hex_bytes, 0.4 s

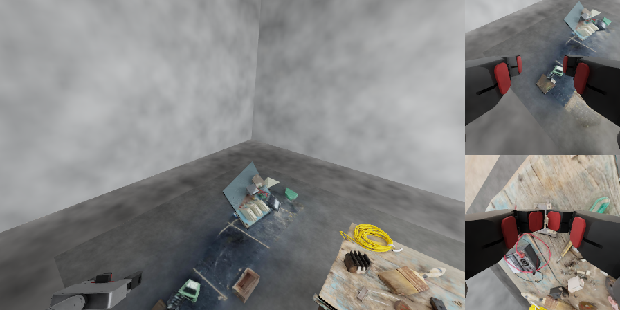R 979 784 163, 32 94 9, -90 33 -28, 2. L -439 832 579, -4 67 74, 100 3 3, 106. Base. Camera 824, 1 40 92, 100 -3 0

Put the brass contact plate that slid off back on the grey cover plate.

7FF80F838800800800FFF800800800800800800000800800800
